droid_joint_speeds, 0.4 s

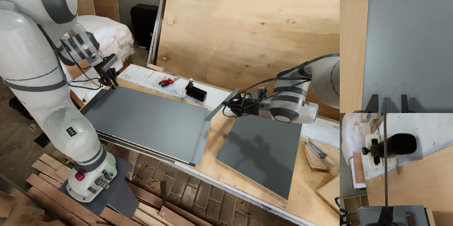R joints 57 22 -31 -128 116 127 -50, 514 -15 157, 25 85 -46, -17 -43 -89, 2. L joints -16 6 50 -138 -30 130 140, 406 623 127, 6 -34 -94, -99 -10 -2, 29. Camera -123 -5 744, 59 28 -76, 43 -90 0

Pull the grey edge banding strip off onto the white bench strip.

[-0.02, 0.37, 0.02, 0.74, -0.23, 0.64, 0.77, 1.00, -0.03, 0.03, -0.03, 0.05, 0.21, 0.07, 0.17, 0.38]
